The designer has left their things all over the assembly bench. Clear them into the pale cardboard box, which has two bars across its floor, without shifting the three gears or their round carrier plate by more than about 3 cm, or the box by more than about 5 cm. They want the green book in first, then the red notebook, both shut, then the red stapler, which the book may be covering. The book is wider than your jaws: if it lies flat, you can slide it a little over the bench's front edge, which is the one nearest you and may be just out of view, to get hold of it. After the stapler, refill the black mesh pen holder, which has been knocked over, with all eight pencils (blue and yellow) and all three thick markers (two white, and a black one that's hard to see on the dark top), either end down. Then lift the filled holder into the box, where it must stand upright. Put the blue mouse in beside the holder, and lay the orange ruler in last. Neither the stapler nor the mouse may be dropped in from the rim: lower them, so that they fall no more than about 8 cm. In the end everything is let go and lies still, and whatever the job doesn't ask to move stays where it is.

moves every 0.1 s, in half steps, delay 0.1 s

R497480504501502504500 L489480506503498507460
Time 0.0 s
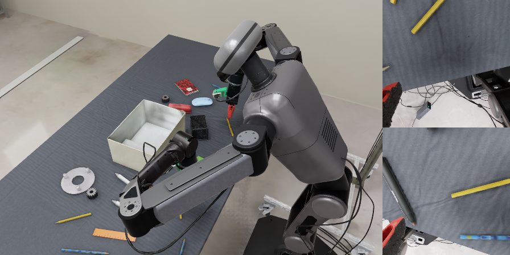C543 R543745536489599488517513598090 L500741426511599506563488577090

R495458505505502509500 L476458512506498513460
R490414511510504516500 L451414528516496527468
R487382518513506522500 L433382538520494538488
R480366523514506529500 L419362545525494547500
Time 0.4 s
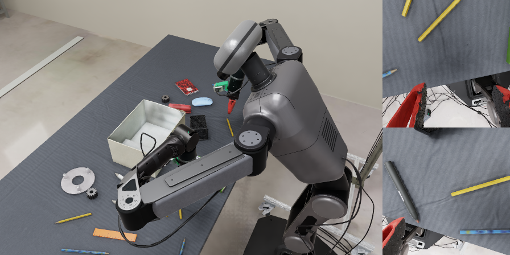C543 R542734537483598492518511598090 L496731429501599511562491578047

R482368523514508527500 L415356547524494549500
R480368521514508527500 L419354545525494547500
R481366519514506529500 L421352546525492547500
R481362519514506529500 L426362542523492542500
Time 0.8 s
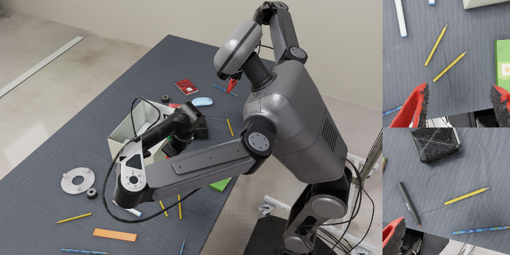C543 R540709542467594503522505597090 L482706436473593524560497580046

R480358521513508531500 L435374538520494540500
R479368519512508528500 L455408527515494529500
R483382515512506524500 L470436519511496520500
R488418510510504516500 L484468510504498511500
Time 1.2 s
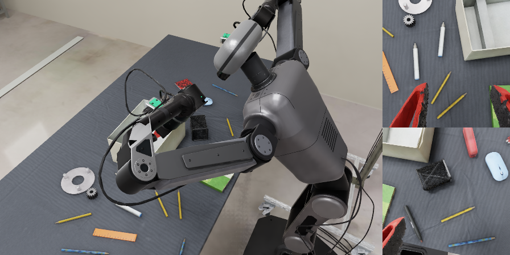C543 R537683545451587512526502596090 L472686442453582533557500582046

R491444505506504511500 L491484505
R498474502 L495492503
R498488502 L495494503
L496494501
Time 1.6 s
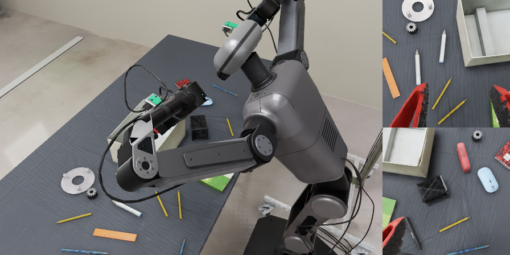C543 R536674546446583516528500596090 L470684443451581533557500582046

L496494501
L498494502
L498496502
hold
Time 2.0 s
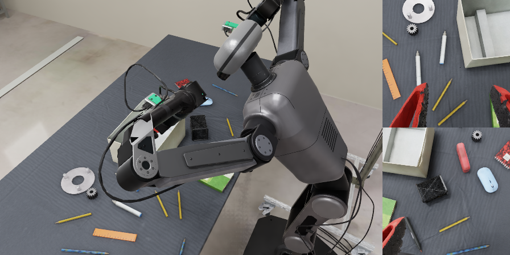C543 R536674547446583516528500596090 L470683443451580533556501583046

hold
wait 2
R492516488500486500460
R484534477500474498460
R469572454499452496460
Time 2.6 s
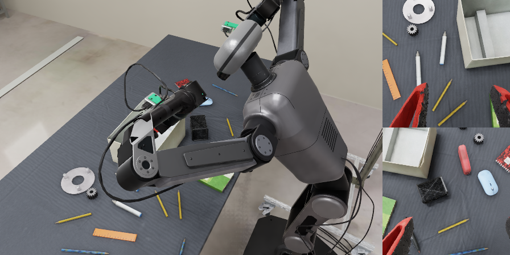C543 R534675546445582514523499597067 L470683443450580533556501583046

R460600437499432494460
R457618428497430491460
R457622428497436491471
R460624426499446492489
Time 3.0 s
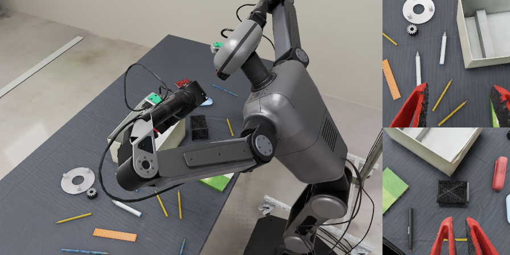C543 R525692535445583491479497598006 L470683443450580533556501583046

R460624424499456492500
R458624424501466494500
R455624428501476494500
R459626430503480492500
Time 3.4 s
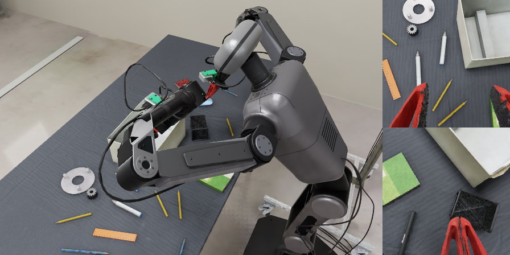C543 R515716522451584478454496588000 L470683443450580533556501583046

R459626430503482494500
R461626427504472490500
R466626425504462487500
R469610432505458485500
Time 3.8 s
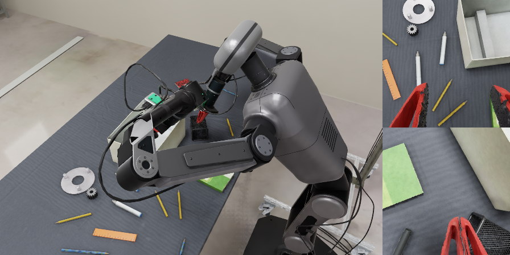C543 R506740510459588475438494578000 L470683443450580533556501583046

R476596437503454482500
R484566453500464486500
R487544467499476492500
R497520481499488496500
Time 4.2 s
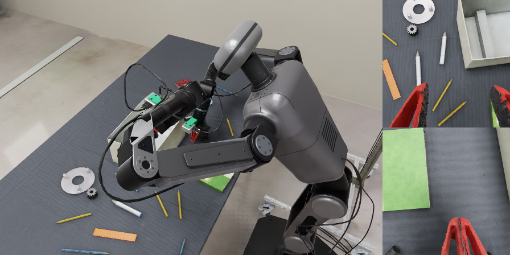C543 R500757501475592469418497558000 L470683443450580533556501583046

R502508490
R503502494
R503502496
R503502496
R503502496
hold
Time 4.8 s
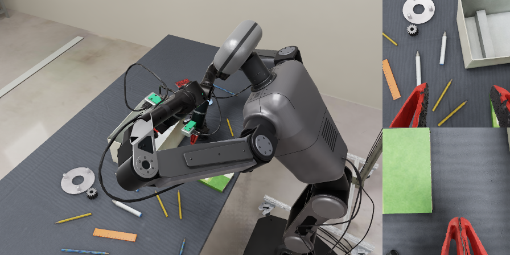C543 R500759500478592468417499555000 L470683443450580533556501583046

hold
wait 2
R494518489 L507504497504494487505
R490536476 L513510496506488475505
R488564462 L524518492512476449500
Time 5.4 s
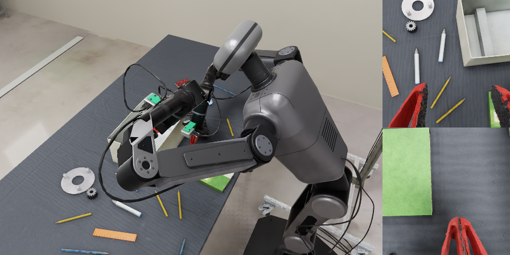C543 R500761499478592468417499555000 L471684443453582533554497584048

R487580455 L532526489517466432500
R500568464 L532534489521460422500
R512548474 L535540487521458420500
R522522479 L535548487519456420500
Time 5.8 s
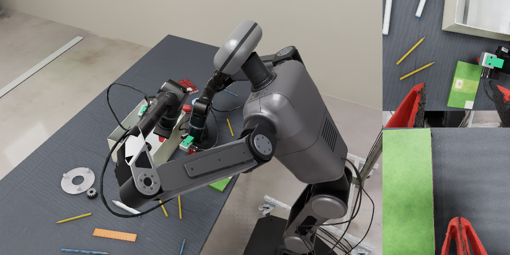C543 R498773493478592468417500555000 L477687442481592535532472591049

R528508480 L533552487517456420500
R537498474 L533558487518456418500
R544498469 L533564487518454418500
R548498465 L533572487516454417500
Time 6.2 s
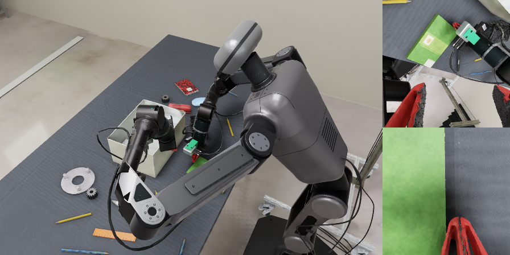C543 R503776489477592469417498556000 L485697441523584550478455586049

R548498465 L533576487516454417500
R542498468 L531584487513452419500
R539498472 L531590487512452417500
R528498478 L533594487510452416500
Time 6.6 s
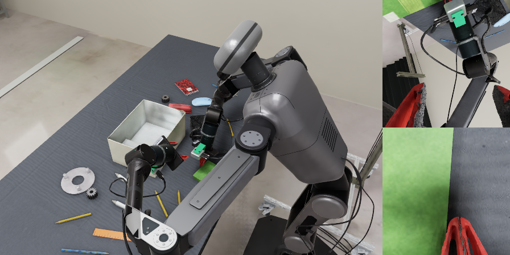C543 R510776485477592469417498555000 L490707441542561567437466570049

R519496485 L535600486508452416500
R506480499 L543600487508452416500
R499464508 L547600485508452414500
R496442526498502502500 L557596487508454414500
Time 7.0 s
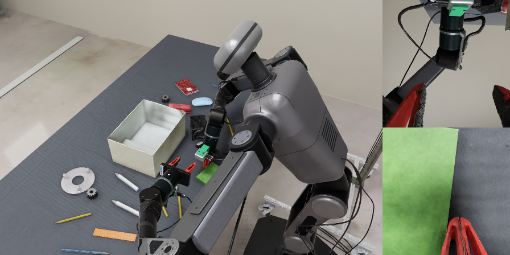C543 R514775482479592467417500555000 L495723441539523589408506539049

R491428543497506506500 L565596488506454414500
R498424561497510508540 L579588491508454414500
R505424568495514507540 L589580490510452415500
R509426568493514507540 L601570490510452416500
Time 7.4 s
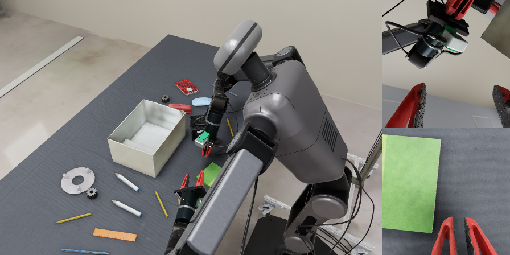C543 R514761488475590465419500559020 L503738439512500599415552510049

R509428568492514509540 L609566492510452416500
R507446554495512507540 L619558491509450418500
R505462541497508504532 L627552493509448420500
R503480521500504502515 L633550494511448419500
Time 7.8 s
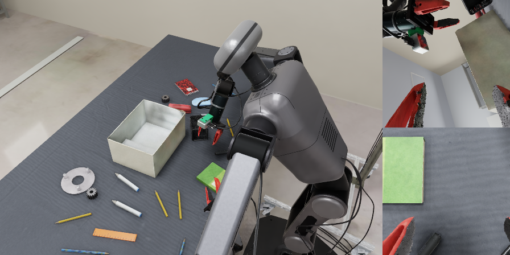C543 R515750498468587463424500565074 L517748438479494598446584493049

R500490510500502502505 L633550496511448421500
R502496502 L621562506509460437500
L607572516506470452500
L570560520502484476500
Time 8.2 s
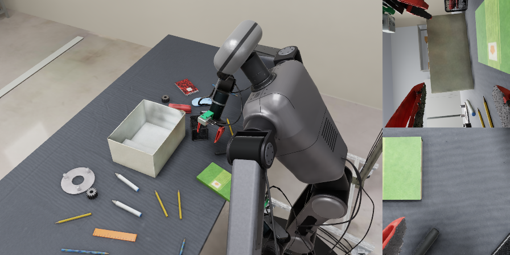C543 R516748501467587463425500566089 L541761436446508584498599490049

L541540519502494490500
L517518509
L506506503
hold
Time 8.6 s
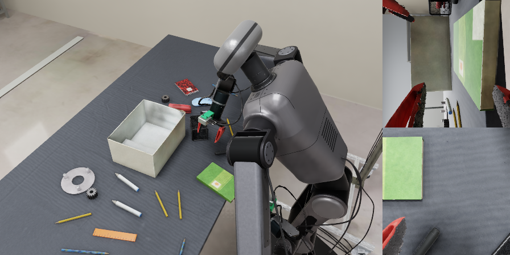C543 R516748500467587462425500566089 L548768438442512581507599490049

hold
R494504521498506502500 L503514507506500503500
R490506545493512503500 L504530511509500506500
R485514593489528502500 L498542526511500510500
R477520628487542504500 L493544539513500510500
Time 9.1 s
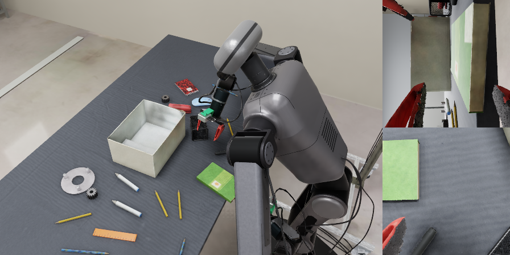C543 R515747505464584460428502569089 L549772439442507581505600494049

R476526654494554501500 L479526551509500508500
R478526658497560495500 L468508560
R476522654501568494500 L470498546
R474518654508572491500 L478496533
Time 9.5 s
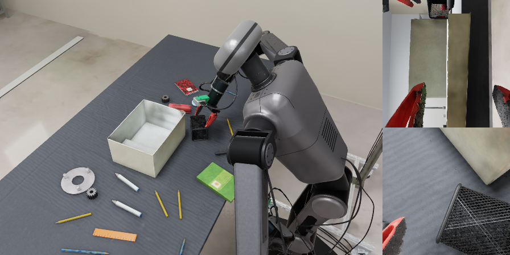C543 R510750528452581467452507587089 L546777446442502581501600499049

R475516650510572489500 L489498516500500500460
R471512649512572490500 L497498508500500500460
R472512647512570490500 L499498504500502500465
R470512645510570491500 L499500504500502500484
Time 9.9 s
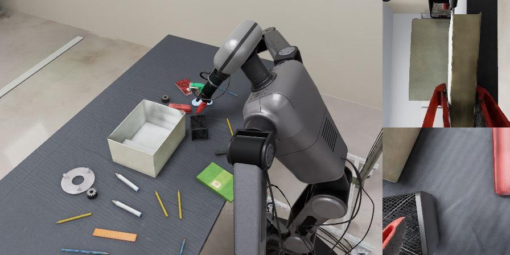C543 R506754557449586497503505600089 L543777449441500581500600500016

R472516641507568493500 L502502502500502500486
R473518637505566495500 L502502502498502500486
R475520636505564497500 L500500502498500500486
R475520636504562499500
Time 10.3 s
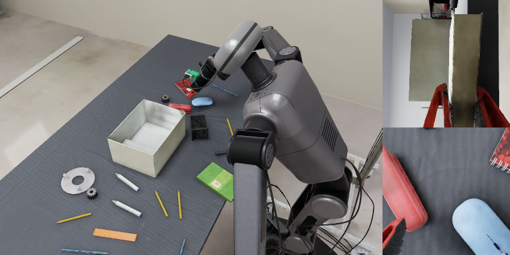C543 R501757590461588528556499583089 L543776450442500581500600500015

R480522620502554500500
R482520607502546502500
R486516573499532504500
R489510545499520504500
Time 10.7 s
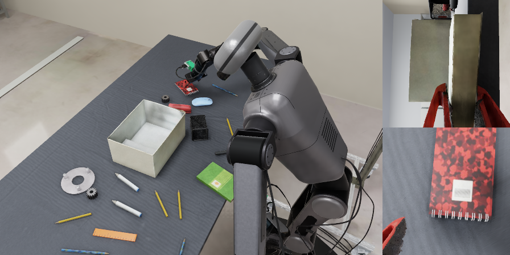C543 R498761614473587542582498557089 L543776450442500581500600500015

R491506517500508502500
R493504503
R494502497
R496502499
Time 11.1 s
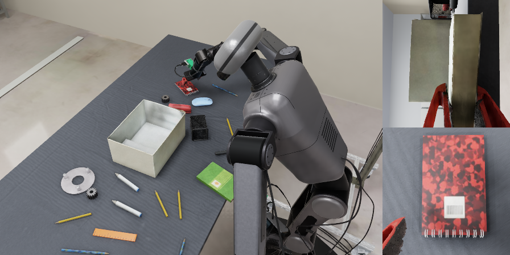C543 R497762618475586543586499552089 L543776450442500581500600499015

R496502499
hold
hold
hold
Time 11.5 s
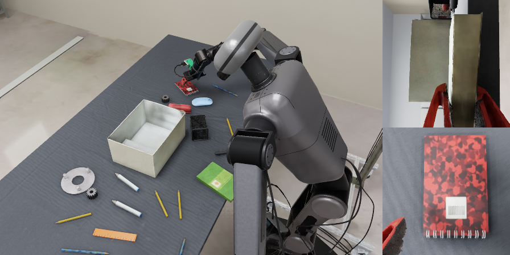C543 R497762618475586543586499552089 L543776450442500581500600499015

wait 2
L494482501
L487464504502502500490
L469430501512524504490
L453400500521546510490
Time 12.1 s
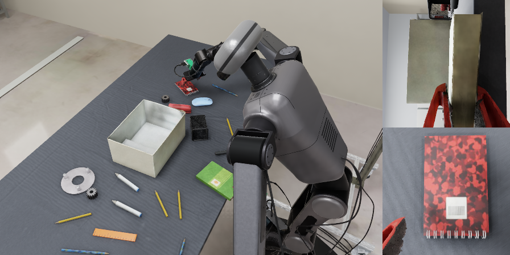C543 R497762618475586543586499552089 L542775451442503581503600498015

L424386493529574523490
L410388491531592532490
L403402500519594554490
L401410512515586571490
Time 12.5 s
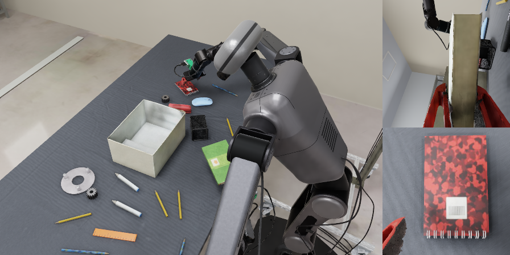C543 R497762618475586543586499552089 L534754453496483599502599517015

L413418524514580573490
L422422530513576571490
L434428530505582570490
L442432529499588569490
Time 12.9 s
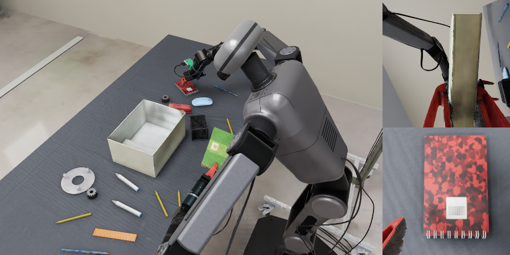C543 R497762618475586543586499552089 L521742455557491581477594526015

L448442530492590572490
L456446531486592571490
L460442534488594571490
L459438538494594572490
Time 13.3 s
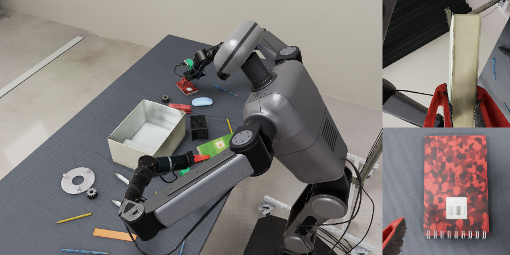C543 R497762618475586543586499552089 L513733457590530531460584537015

L461428542510594575490
L460420544520592572490
L459410542535590569490
L455406541546588566490
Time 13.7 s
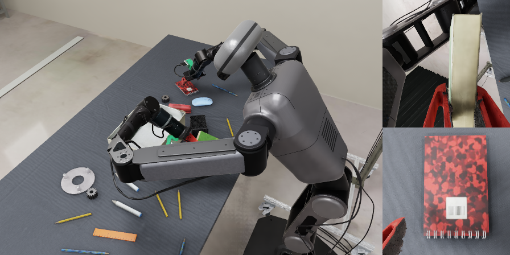C543 R497762618475586543586499552089 L506723461575565485457564564015

L451406540548586563490
L447406538549586561490
L436416544547586558490
L429424549543588558490
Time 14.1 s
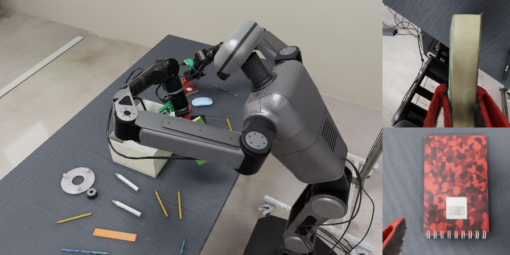C543 R497762618475586543586499552089 L497706469531593481491523597015

L415440561537590557490
L406452565531592556490
L394474576522592552490
L388490579514590551490
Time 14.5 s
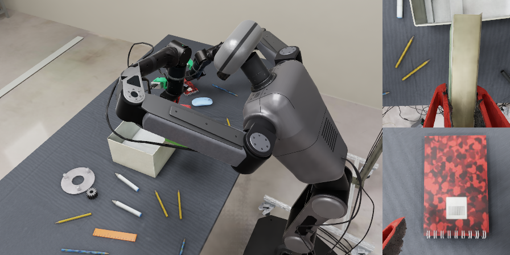C543 R497762618475586543586499552089 L479695481484599505560506580015

L393518571508588552490
L403542559503588553490
L423572534497586554490
L437594514492582558490
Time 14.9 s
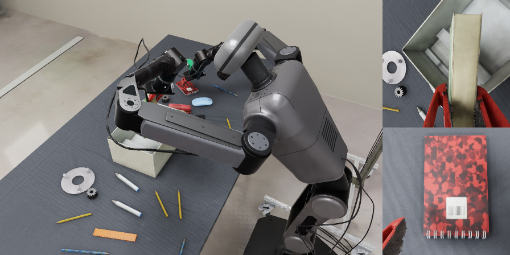C543 R497762618475586543586499552089 L459698496459587529591535524015

L459610489489572553490
L474618473488560549490
L485594469492540533490
L490568472497520520490
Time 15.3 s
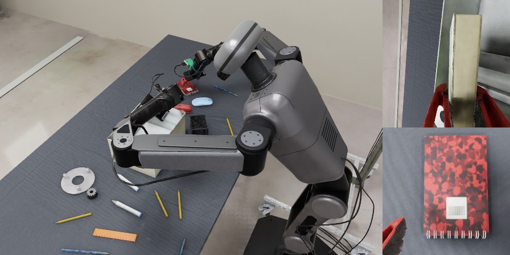C543 R497762618475586543586499552089 L452714497450573547573565477015

L490526486500508512490
L492502497
L493490503
L493488505503500505490
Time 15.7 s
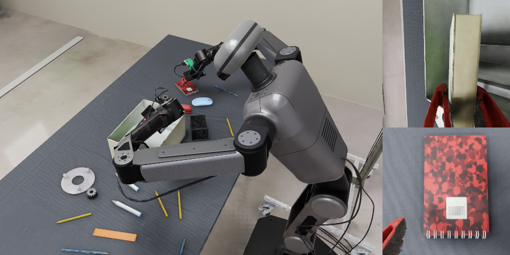C543 R497762618475586543586499552089 L452724492450571549566568469015

L493488505503500505490
L493490503
L495492503
L496494501
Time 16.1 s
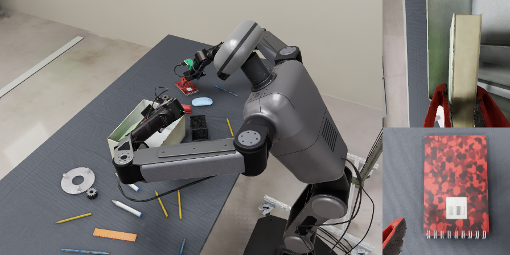C543 R497762618475586543586499552089 L451723493449570550565569469015

L498496502
hold
hold
hold
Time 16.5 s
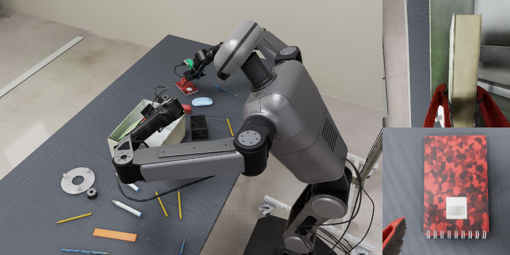C543 R497762618475586543586499552089 L451723493448570550565570470015

hold
L492514497
L487528494
L480552487
L475568482
L477566480
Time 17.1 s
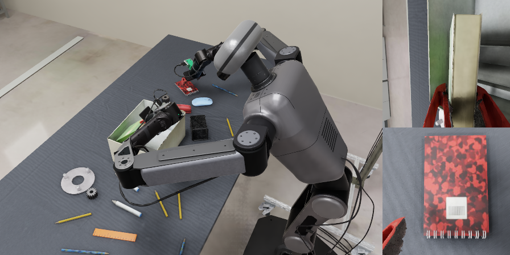C543 R497762618475586543586499552089 L449727493448568552563571469015

L483558481
L488542486
L491532490
L492526499494498487540
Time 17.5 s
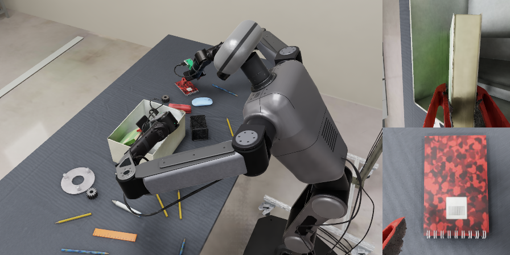C543 R497762618475586543586499552089 L445736491448569551564570470015

L491524505488498474540
L493528505484498463540
L497532506481498458537
L508544501479498456523
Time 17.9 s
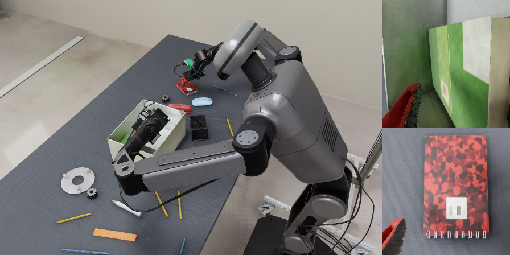C543 R497762618475586543586499552089 L445742490464582543577553464064

L514550498479498454510
L523552496479498454500
L523552494479498454500
L527530494484498463500
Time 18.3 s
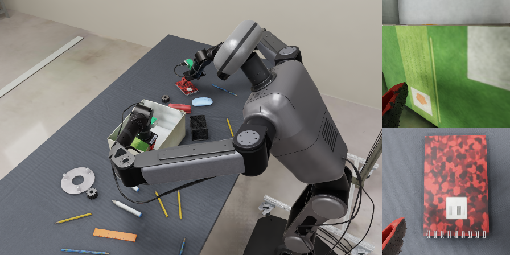C543 R497762618475586543586499552089 L448751489492595530589520458080

L529512495488498472500
L523504496493500483500
L511504498495498493500
L507506497
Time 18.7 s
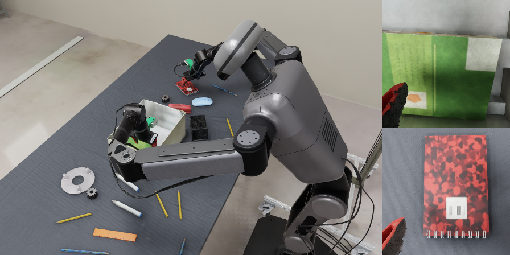C543 R497762618475586543586499552089 L451753488506597524591505458080

L509506495
L507506495
L507506495
L507506497
L504504499
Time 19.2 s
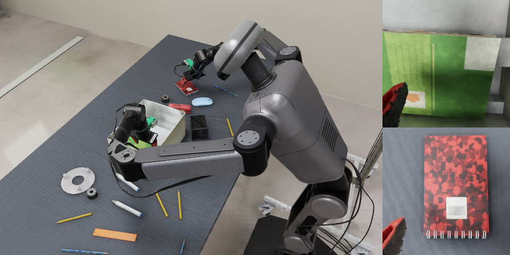C543 R497762618475586543586499552089 L451753488507597524591504458080

L504504499
L502504498
hold
hold
hold
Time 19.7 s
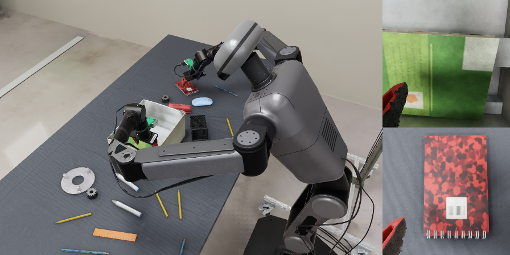C543 R497762618475586543586499552089 L451753488507597523591503458080

hold
R494522509 L500474500
R487546518 L500448500
R481570527 L496408497506496501460
R479584529 L497380493512494502460
R484564522 L504386464532476503470
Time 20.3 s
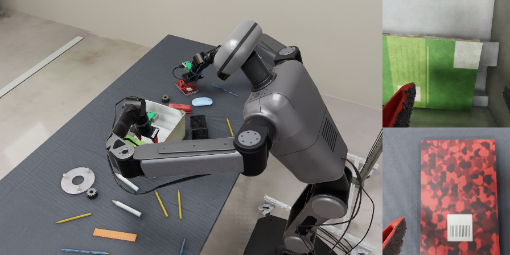C543 R493770623474586543586500551089 L454743488510597524592501460057

R490540511 L512402441550456502490
R493516505500500498460 L532430394553446497500
R497504504500500498460 L544444369552442490500
R500502500500500500460 L553458365552448490500
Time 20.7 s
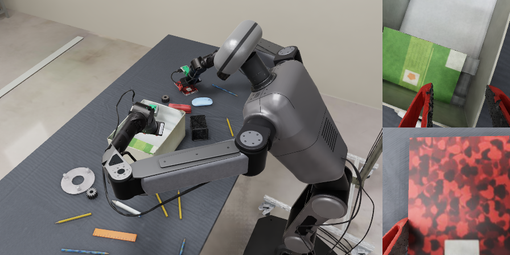C543 R491777625475586543586500551080 L460725478499583555599507491038

R502502498500500500460 L553470367550452492500
R502502500500500500460 L540484395534466493500
L527496423519478497500
L510498463510488500500
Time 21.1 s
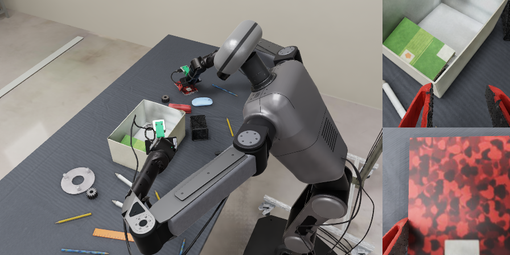C543 R491777625475586543586499551080 L469719458484564575598501521038

L511502484
L505500495
L504498499
L504496501
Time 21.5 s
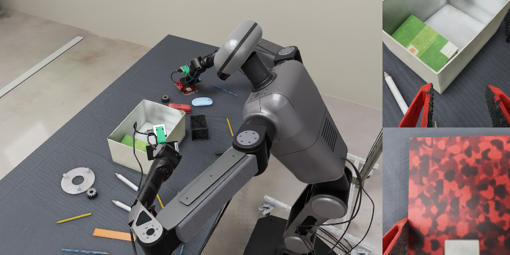C543 R491777625475586543586499551080 L470719455481562576597500524038

L504496501
L504496501
hold
hold
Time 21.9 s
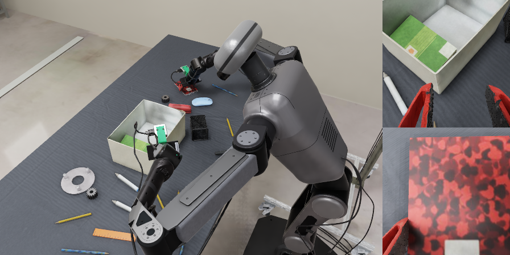C543 R491777625475586543586500551080 L471719455481562576597500524038

hold
R500478498
R501456496500498500490
R486430471500482502490
R475408455501470504490
